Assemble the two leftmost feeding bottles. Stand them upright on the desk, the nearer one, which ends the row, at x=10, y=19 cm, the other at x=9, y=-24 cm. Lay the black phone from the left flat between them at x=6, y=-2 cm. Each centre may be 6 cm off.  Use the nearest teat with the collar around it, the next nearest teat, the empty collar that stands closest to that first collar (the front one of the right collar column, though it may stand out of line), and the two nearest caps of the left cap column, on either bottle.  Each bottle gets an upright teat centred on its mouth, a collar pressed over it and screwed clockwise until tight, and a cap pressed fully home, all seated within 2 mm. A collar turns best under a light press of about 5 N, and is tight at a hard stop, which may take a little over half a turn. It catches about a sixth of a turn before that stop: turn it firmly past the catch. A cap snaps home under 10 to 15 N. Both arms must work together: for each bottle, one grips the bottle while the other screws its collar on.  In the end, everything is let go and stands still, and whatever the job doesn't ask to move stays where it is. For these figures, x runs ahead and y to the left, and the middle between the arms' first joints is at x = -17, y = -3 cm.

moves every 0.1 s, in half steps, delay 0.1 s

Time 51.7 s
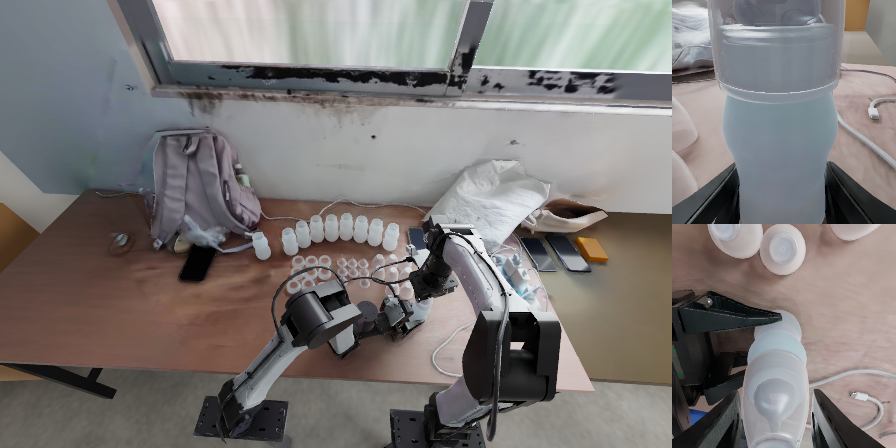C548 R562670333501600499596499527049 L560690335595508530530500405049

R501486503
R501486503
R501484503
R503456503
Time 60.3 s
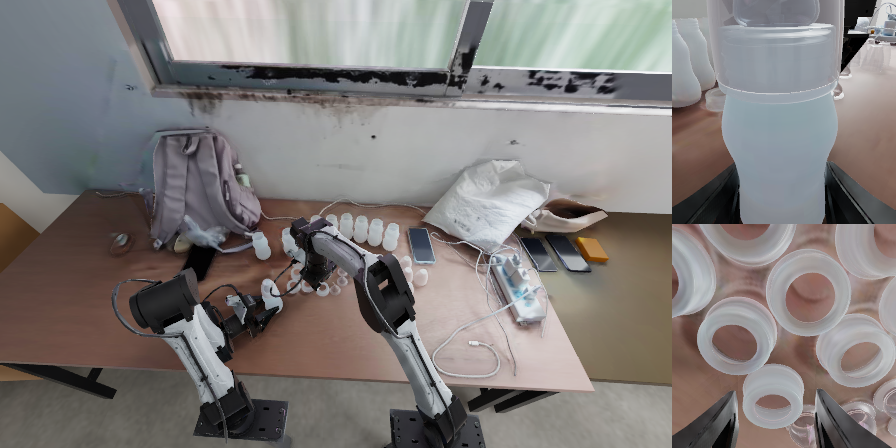C548 R490694359500600502562499578048 L452690344575511566566499425049

R511522483493500495500
R513518484493500495500
R511516485493500495500
R511516485493500495500
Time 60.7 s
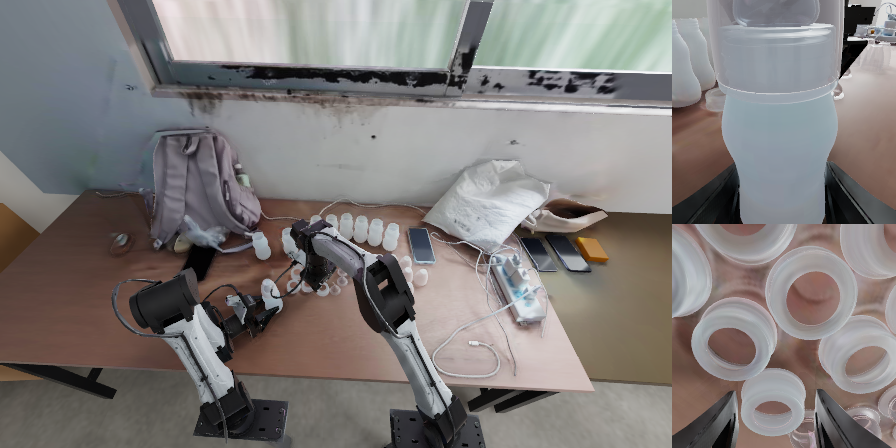C548 R490695358500600502562499578048 L452690344575511566566499425049

R511516485493500495500
R511514485493500495500
R506508490
R505504493
R503502497
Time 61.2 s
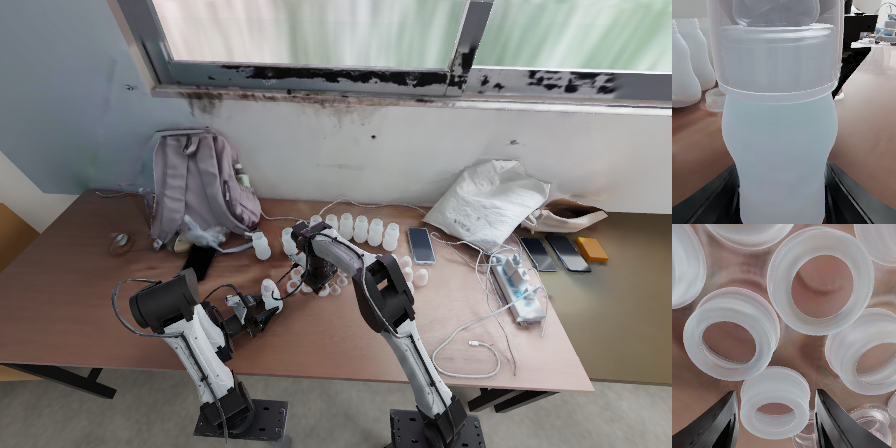C548 R491696357501600500562499578048 L452690344575511566566499425049

hold
hold
hold
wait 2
R500498500502500501495 L499498502500500500526
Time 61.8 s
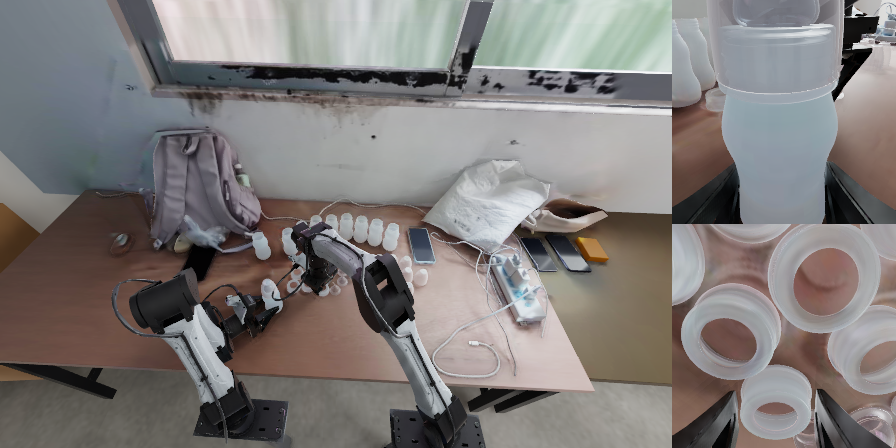C548 R491697357502600499562500578048 L452690344575511566566499425049

R500498500502500501495 L499498502500500500526
R500498500500500500490 L499498502500500500521
R499494502502500501490 L503498499
R497494503502500501490 L503496499
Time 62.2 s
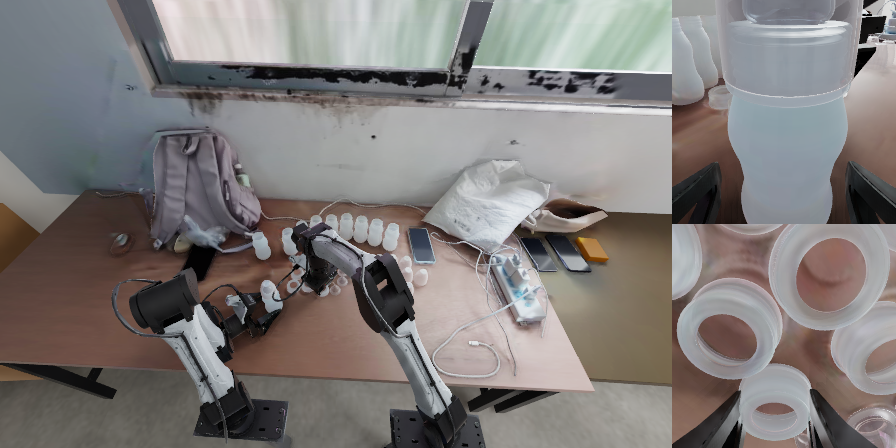C548 R492697356502600498562500578039 L452690344574512567567499426073

R497494503502500501490 L503496499
R498494504502500501495 L503496499
R497494503501500503495 L503496499
R497472503502500501495 L486494486499494502500
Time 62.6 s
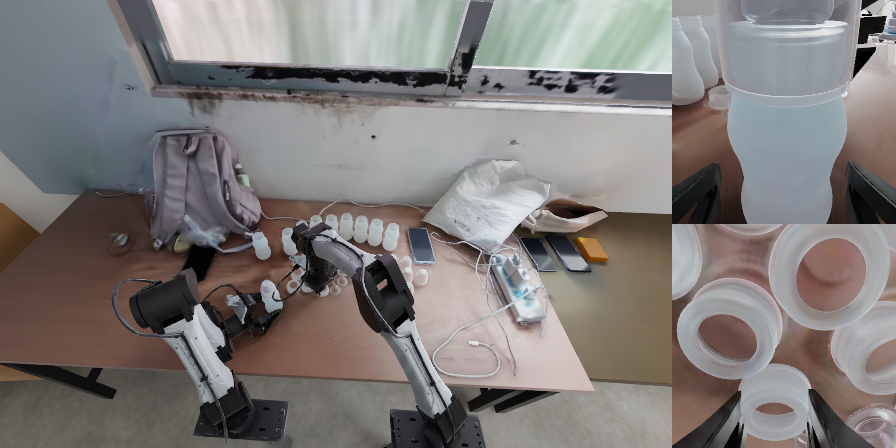C548 R492697356502600498562500578038 L452690344574512567567499426073

R498452504502500501505 L469490474499484502500
R496426509507504505500 L458484470505480509500
R495412513510510508500 L458488470505482509500
R495426511508510508500 L473488480511490511500
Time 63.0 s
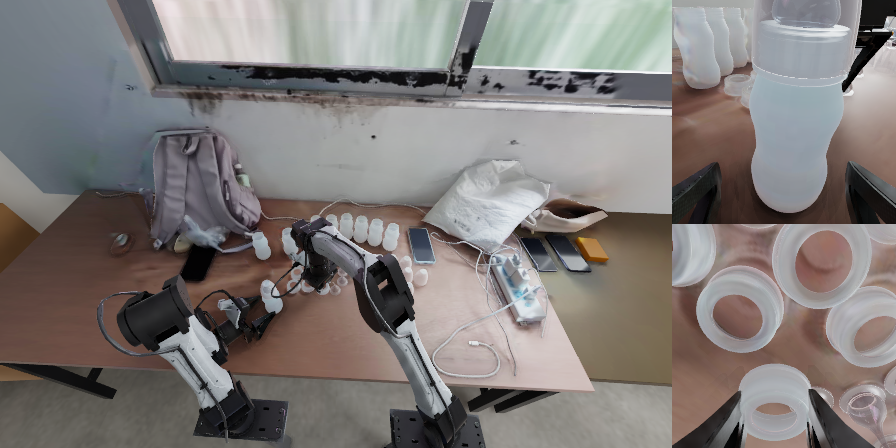C548 R492692355504600497563500578038 L447689341567515573574492433073

R498438514510524508500 L472484489514492514500
R505450513510538506500 L470486490507492509500
R513456510508548506500 L446474506510490513500
R518458508507554505500 L426462528517490518500
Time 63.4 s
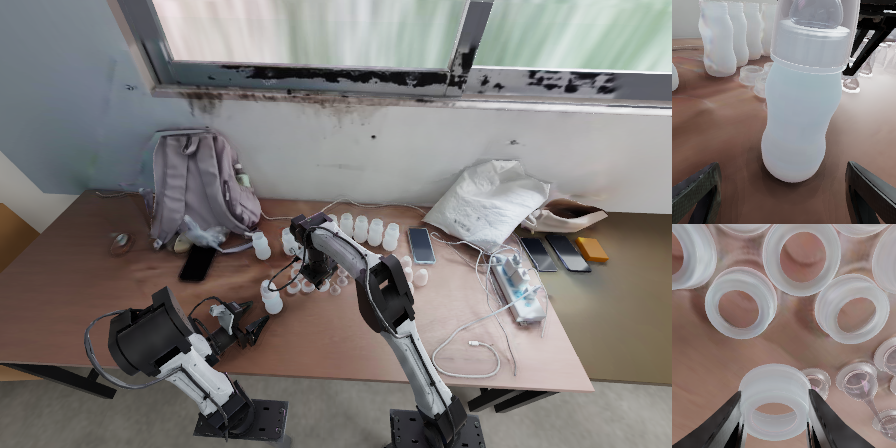C548 R492688355503600497571500571038 L442689337562517577579489439073

R515460506507540505500 L440466529518494518500
R517464505505538504500 L447470539515498515500
R520470504503538503500 L450474548510500506500
R523470503504540502500 L442472556507500503500
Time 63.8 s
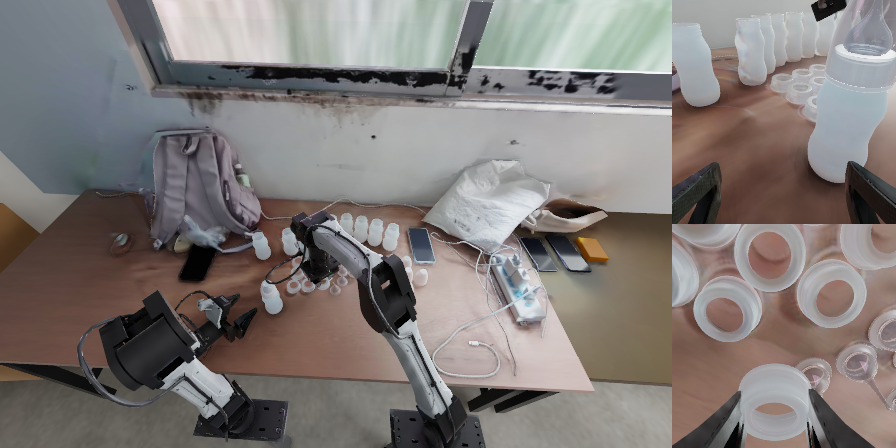C548 R492687355503600498583499555038 L433684342557517580582499442073

R525470502504544502500 L459488567502502496500
R525468502505546504500 L474500578499506493500
R523468503505540504500 L487510568493506486500
R520468504505540504500 L492518570490508483500
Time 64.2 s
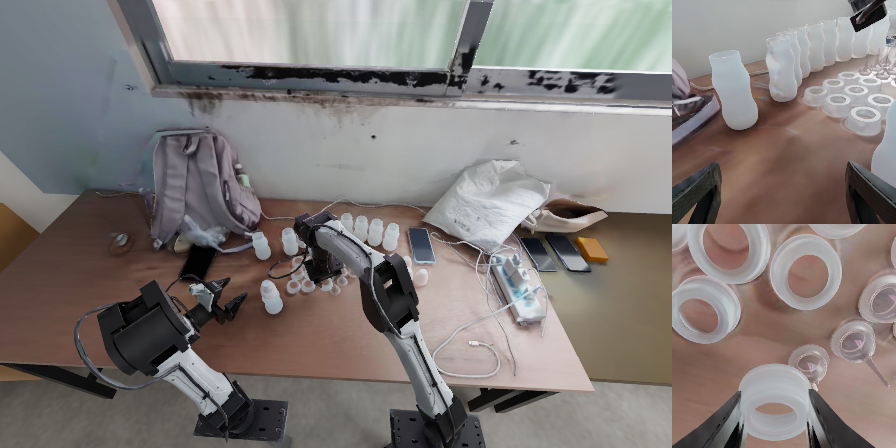C548 R494687354504600496592498538038 L426681353558514581581507441073

R517470505507540505500 L494518578491508485500
R517472505507540505500 L495520585490510487500
R518470508507540505500 L498522584492508488500
R518468508507538505500 L495520580495508491500
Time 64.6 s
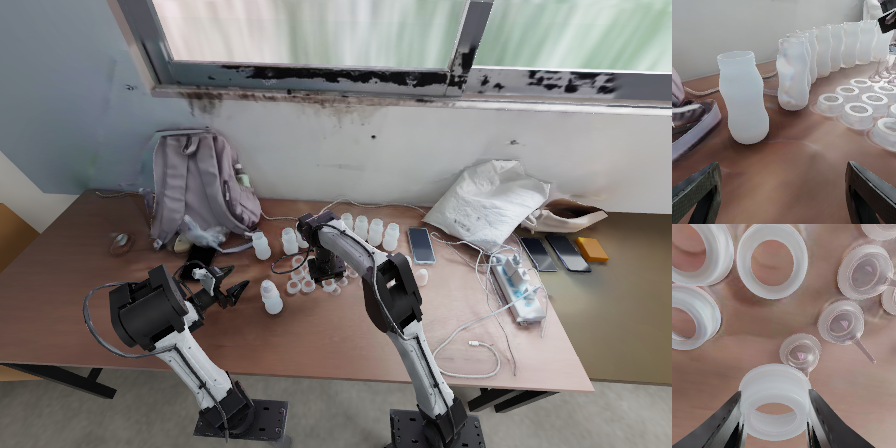C548 R496687354505600495598496521038 L425682365563512577577504436073

R516470509508534506500 L498522568491506490500
R514470508508530506500 L497520559493504491500
R510470506507522505500 L498516542496504494500
R510474506507520505500 L498518536494502493500
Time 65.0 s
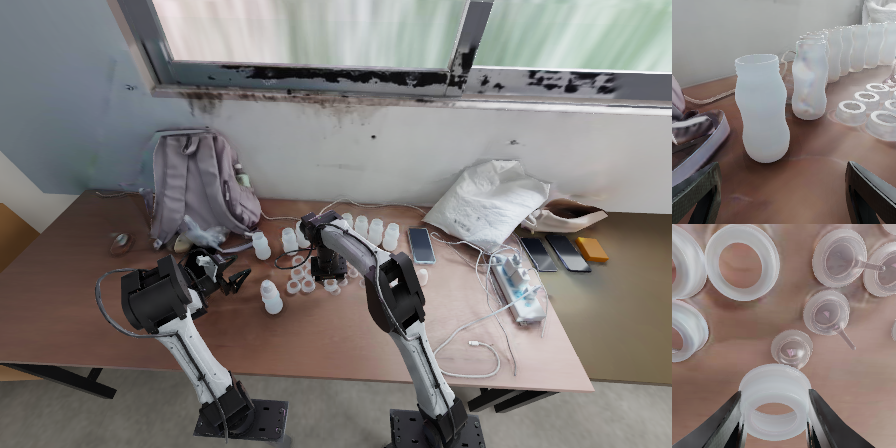C548 R497686354505600495600496507038 L424684375567510574574503433073

R510478506507518505500 L499516534495502496500
R512480507507516505500 L501518533495504496500
R512480507507514505500 L500516530
R510478508507514505500 L502518527
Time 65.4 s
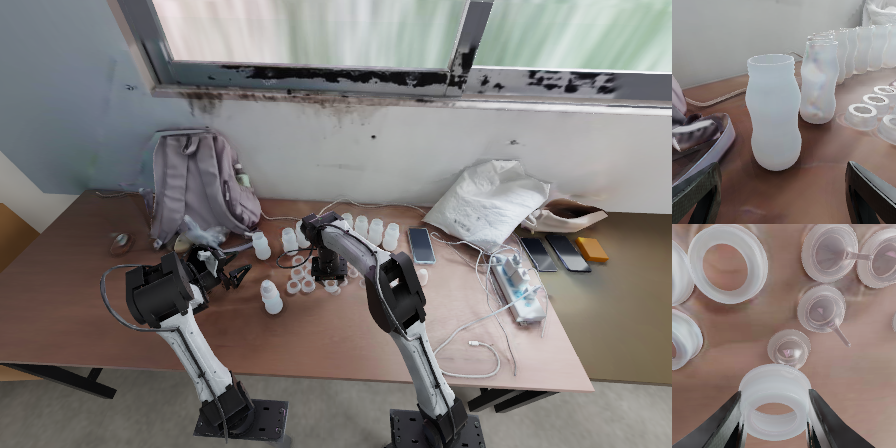C548 R497687353505600495600495499038 L424684380568509573573501432073

R510476508508512506500 L502518527
R508478508508512506500 L502520527497502497500
R510476506507510505500 L501520524
R508474508506508507500 L501518518
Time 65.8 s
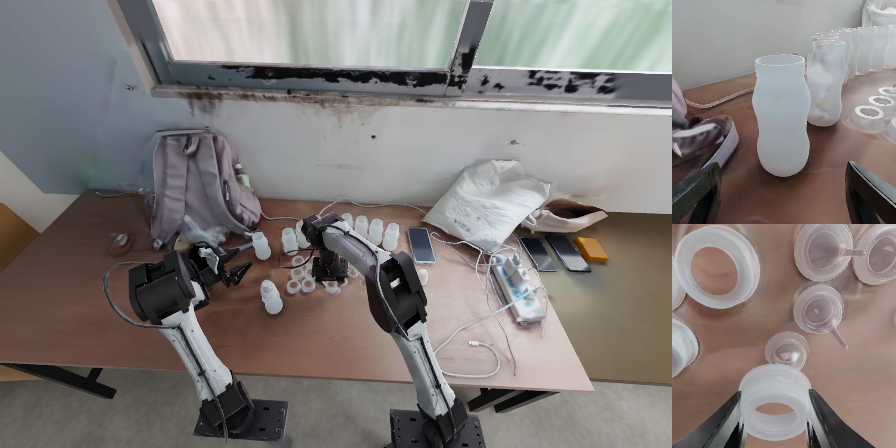C548 R498688353505600495600495495038 L424684382569509572572501431073

R508472508506506507500 L501516513
R508472508506504507500 L502512512
R506472507507504505500 L502514512
R506472507507504505500 L502512510
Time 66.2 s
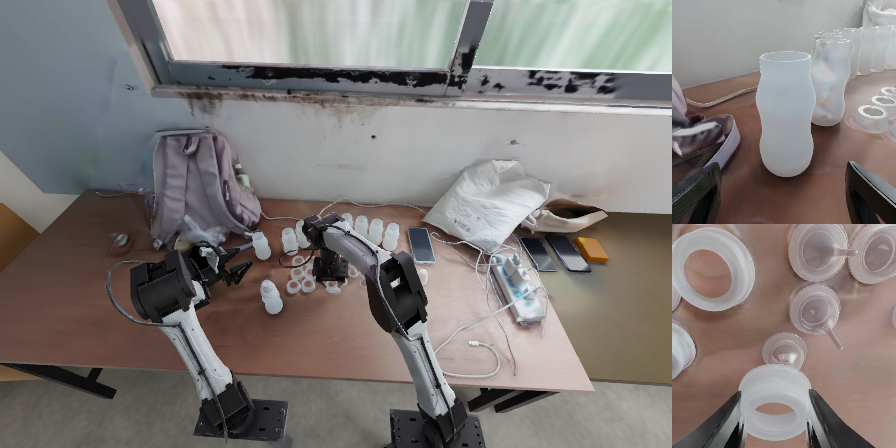C548 R498688354505600495600495493038 L424685383569509572572500431073

R506476507507504505500 L500508506
R502486505 L498502504
hold
R500504500
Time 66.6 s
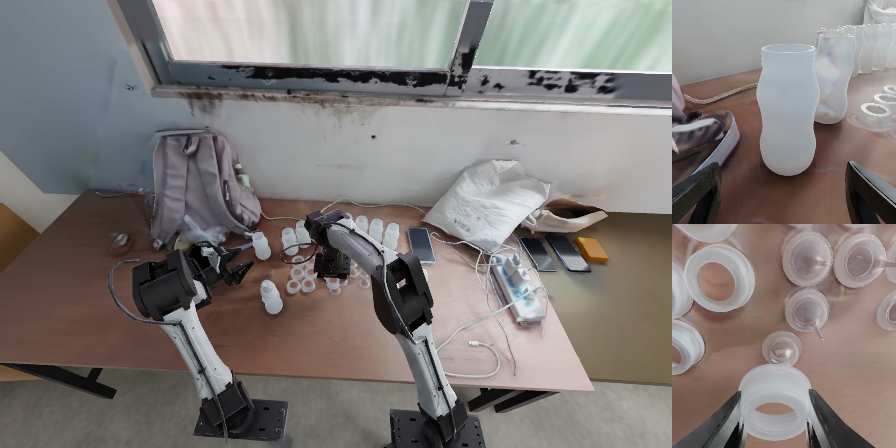C548 R499685355502600499600498491038 L424687384569509572572499431073

R500504500
R501504498
R500504500
R498504499
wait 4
R503516503
R507530505
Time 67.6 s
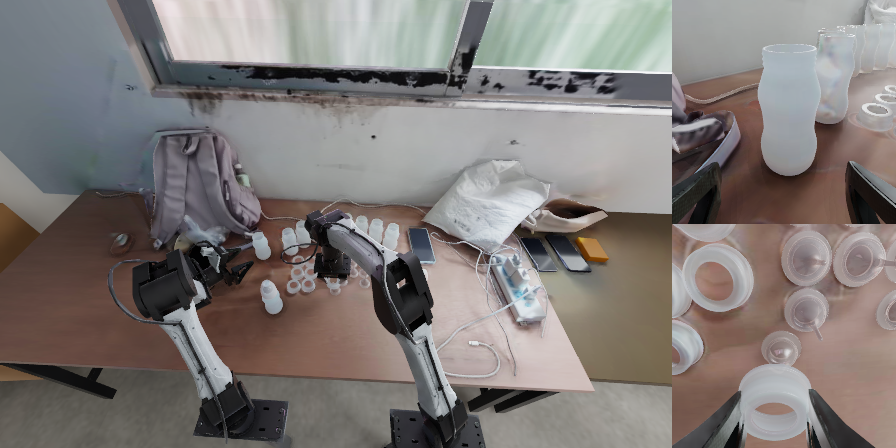C548 R499685355502600499600498491038 L424687384569509572572499431073

R511540500
R510544496
R506540496
R506540496
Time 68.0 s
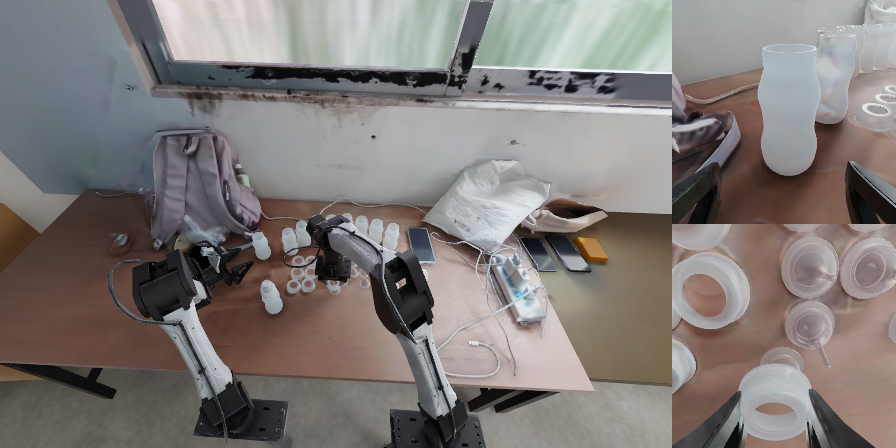C548 R499690356501600500600499490038 L424687384569509572572499431073

R506536496
R507534494495498496500
R507534494495498496500
R506536496495498496500
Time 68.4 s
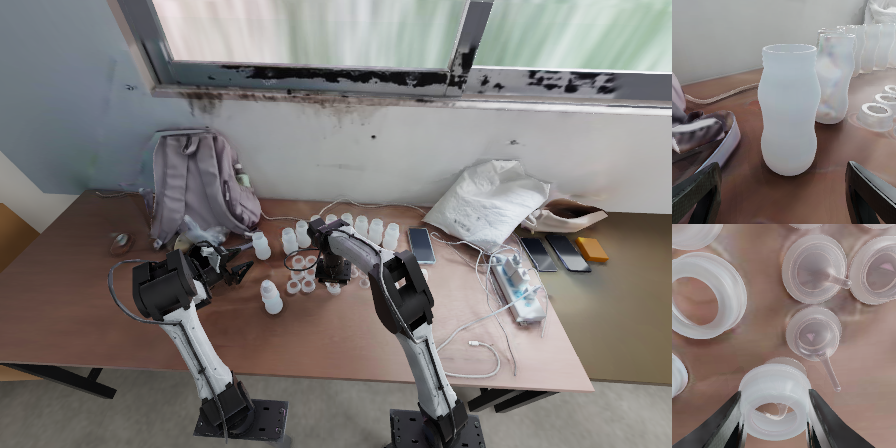C548 R499693356501600501600499490038 L424687384569509572572499431073

R507532494495498496500
R507528494493498495500
R508526492493498495500
R507524494493498495500
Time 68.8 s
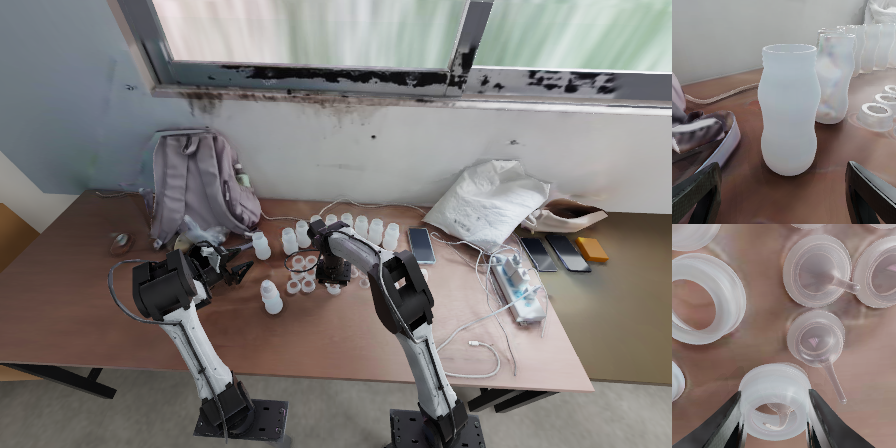C548 R499694356501600501600500490038 L424687384569509572572499431073

R507524494493498495514 L514506512
R507524494493498495508 L529510525
R505510493495498496500 L542516535
R504492495 L542520539493498495500
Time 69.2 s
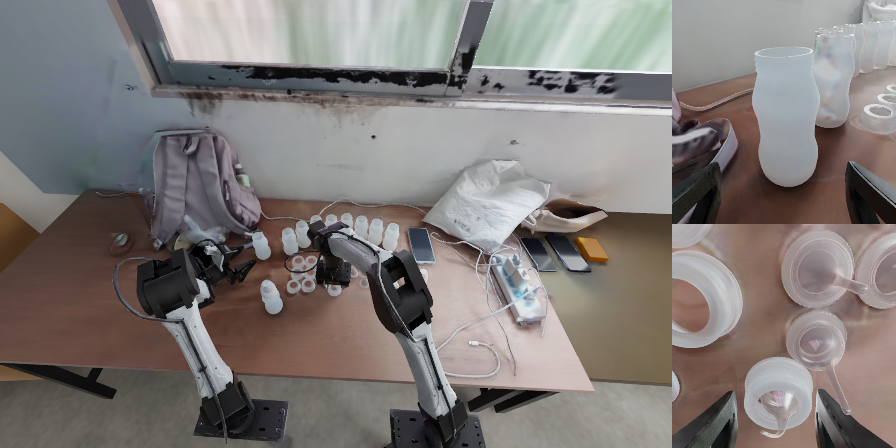C548 R499696356501600500600499490048 L427687387570508571571503430073

R500474500 L530516536492496494500
R498464506 L522514531492494494500
R493466512505498504500 L516508528494494498500
R492474514505498504500 L516508528494494498500
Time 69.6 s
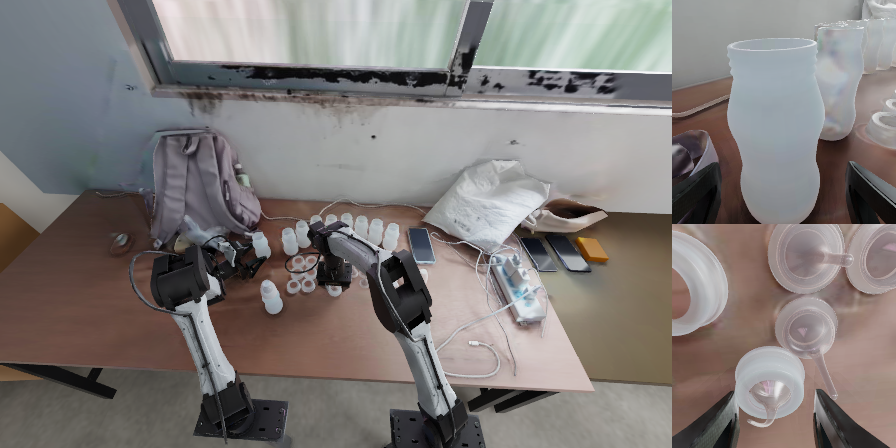C548 R500695354503600497599496491047 L434689392571509570570501429073

R493478512505498504500 L509506519496496498500
R493478512505498504500 L502506510496496498500
R494482510 L496504505
R494482510 L494504504
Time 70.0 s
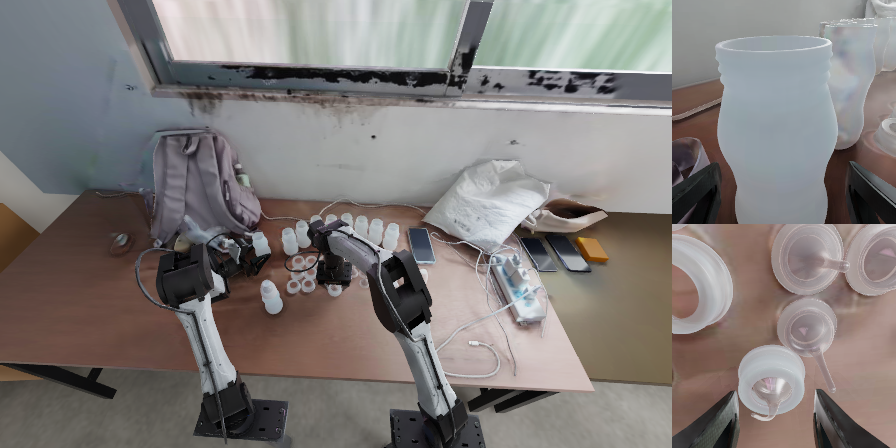C548 R500694354503600497600497491047 L436690394570509570571500429073

R494494508504500502495 L495504502
R496506505504500502495 L497504503
R499508502502500501490 L497502501
R501508498500500500490
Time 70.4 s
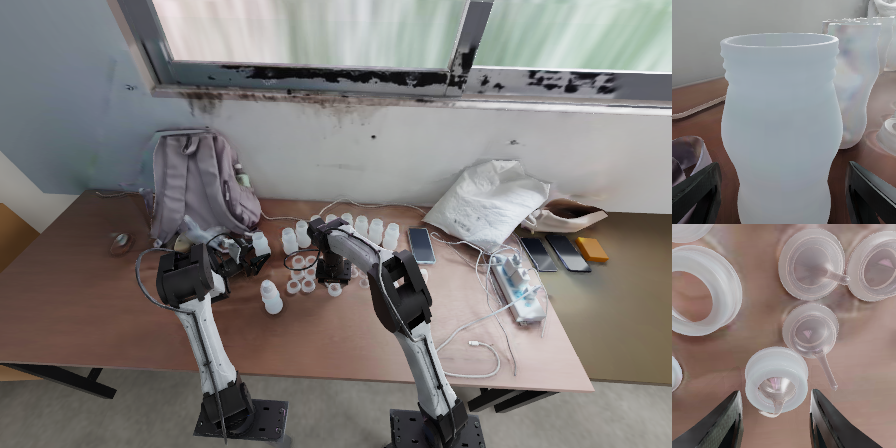C548 R499693355502600498600498492040 L436690395570509571571500430073

R502508496498500499490
R502508496498500499490
R502508496498500499490 L498500499500500500460
R502508496498500499490 L500500500500500500460
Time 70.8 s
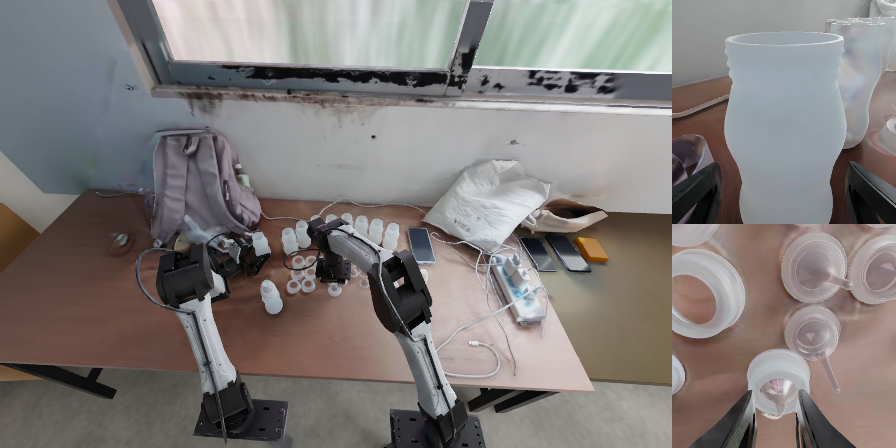C548 R499693356502600499600498492025 L436690395569510571572499430063

R502508496498500499490 L498500499500500500460
R502506496498500499490 L500500500500500500460
R502506496498500499492 L500500500500500500460
R502506496498500499494 L498500499500500500460
